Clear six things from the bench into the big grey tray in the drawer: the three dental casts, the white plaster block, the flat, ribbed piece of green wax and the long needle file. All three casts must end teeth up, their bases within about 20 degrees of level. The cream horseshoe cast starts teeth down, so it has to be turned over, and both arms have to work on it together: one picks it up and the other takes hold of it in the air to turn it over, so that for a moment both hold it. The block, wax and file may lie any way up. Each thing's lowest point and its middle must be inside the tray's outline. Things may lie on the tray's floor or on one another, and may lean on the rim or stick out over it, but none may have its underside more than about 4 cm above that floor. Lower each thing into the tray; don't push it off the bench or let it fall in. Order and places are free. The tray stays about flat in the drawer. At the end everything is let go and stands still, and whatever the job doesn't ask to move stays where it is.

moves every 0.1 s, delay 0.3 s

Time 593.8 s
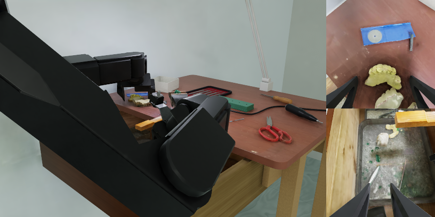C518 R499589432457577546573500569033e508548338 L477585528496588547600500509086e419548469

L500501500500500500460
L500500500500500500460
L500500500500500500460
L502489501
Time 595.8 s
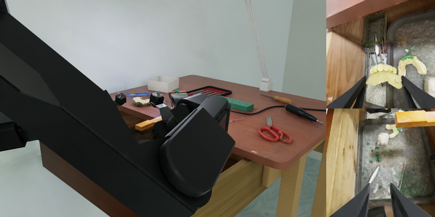C518 R499589432457577546573500569033e508548338 L458602485520575563566537434058e374581452

L500524487490506508490e505501497
L502521493495503505490
L504516497
L507507494
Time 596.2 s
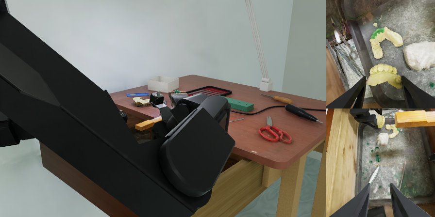C518 R499589432457577546573500569033e508548338 L456615475520592534542524412058e368580456

L506502492
L507498493
L507498493
L507498494
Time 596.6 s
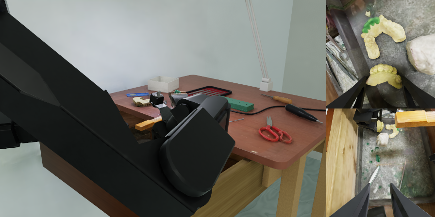C518 R499589432457577546573500569033e508548338 L455621475517593532539524411058e369580456

L507498493
L505498495
L503499498
hold
hold
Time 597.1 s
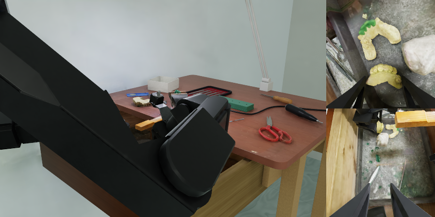C518 R499589432457577546573500569033e508548338 L456620474518593531539522411058e369581455

L500500500500500500518
L500500500500500500518
L500500500500500500516
hold
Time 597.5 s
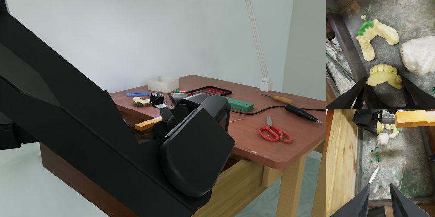C518 R499589432457577546573500569033e508548338 L457620473518593531539522411058e370581455

hold
hold
hold
L500488500
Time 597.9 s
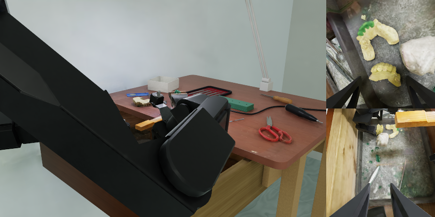C518 R499589432457577546573500569033e508548338 L457620473518593531539522411074e370581455

L500476500
L512457509504498488500
L523442519509495477500
L526438533510492477514
L527441540508491481514
L528443549505491485512
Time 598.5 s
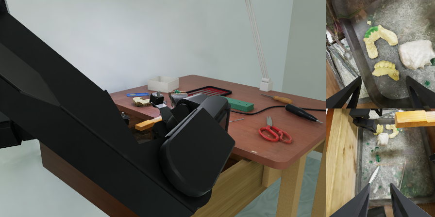C518 R499589432457577546573500569033e508548338 L458612474524591534544521413074e370580455

L528447550502492488506
L528456553499492489500
L528465553496493490500
L523477545496495493500
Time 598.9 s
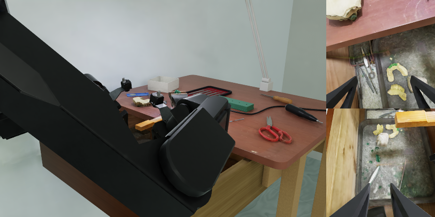C518 R499589432457577546573500569033e508548338 L468590491539580546559517421090e376577460

L519484538497497494500
L513493524497499496500
L509495518
L506495509
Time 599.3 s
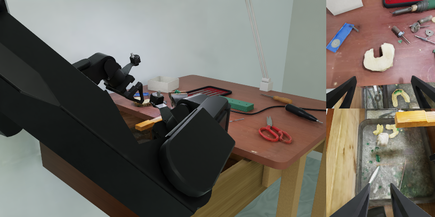C518 R499589432457577546573500569033e508548338 L478577509547575546567505425091e385570468

L504495504
L503496500
L503496500
L502497500
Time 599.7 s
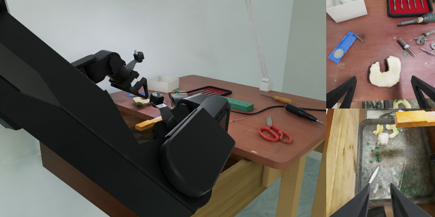C518 R499589432457577546573500569033e508548338 L481577515547575546567502426091e388567471

L502497500
L502496501
L502496501
L501498500
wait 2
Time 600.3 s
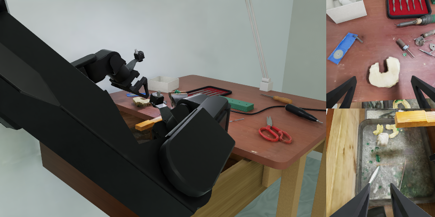C518 R499589432457577546573500569033e508548338 L481576515548575545567502426091e389567471

hold
L503509501498501500500
L505517503497503501500
L503520505498502502500
L502515507
L501511506
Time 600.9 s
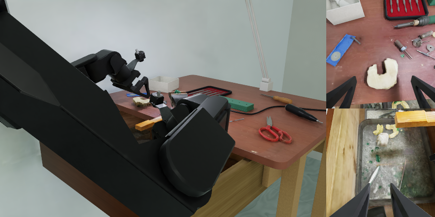C518 R499589432457577546573500569033e508548338 L483577515549575543565500424091e389567471

L501509504
L501504502
hold
hold
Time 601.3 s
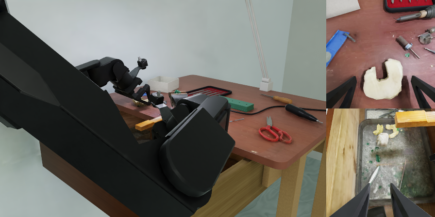C518 R499589432457577546573500569033e508548338 L483583517549576542565501424091e389567471

hold
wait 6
L500500500500500500460
L500500500500500500460
L500500500500500500460
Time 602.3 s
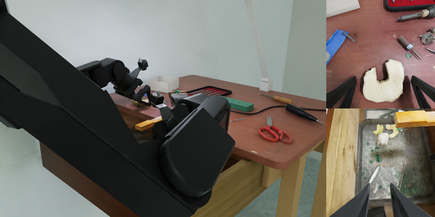C518 R499589432457577546573500569033e508548338 L484584517549577542565500424091e389567471

L500500501500500500460
L500500500500500500460
L500500500500500500460
R493487507513499504530 L500490499
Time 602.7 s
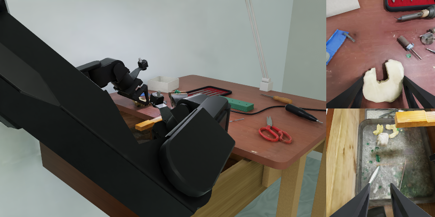C518 R499589432457577546573500569033e508548338 L484584517549577542565500424063e389567471

R487474514527498509530 L499480498
R481469518532499512540 L499466489496501494490
R473468523533497513532 L500453481492502488490
R473463525534495514527e470534514 L499456469487503481490
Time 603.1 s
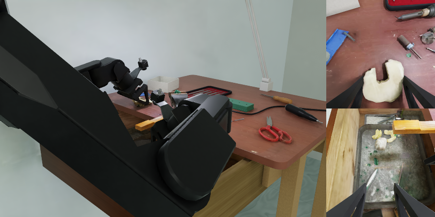C518 R499585433454570555572493569052e506551338 L483583517548578541565500424063e389566471

R479460524534496514513e480521513 L498467457481504476490
R482464518531493511505 L492484451478504475490
R481463519532492513500 L488496451477504477490
R478466521531491513500 L487497455477503477490e479527461
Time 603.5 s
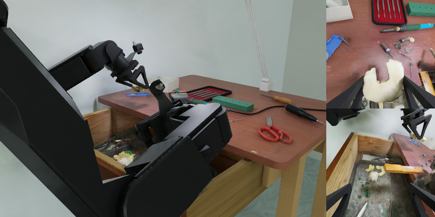C518 R492572440442529576572475564096e495564338 L485567508564572526560475424063e389568469

R480472520528490512500e504498523 L490492456478503476490e479523462
R487485515514494508500e504498518 L488495458479503479490
R492501510501498502500 L489498456477504478490
R496502504 L490498455477504477490
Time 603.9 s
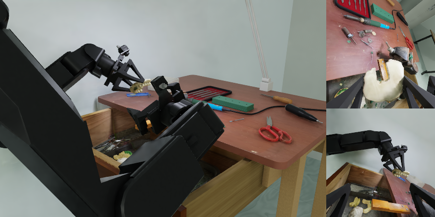C518 R488556446434482573572458555098e493565342 L483562489587549499537432437063e385578453

R495502503 L488501458477503479490e477514455
R495502503 L488503461477503480490e474510463
R495502503 L488506460481505483490
R496502503 L493509475488503492490
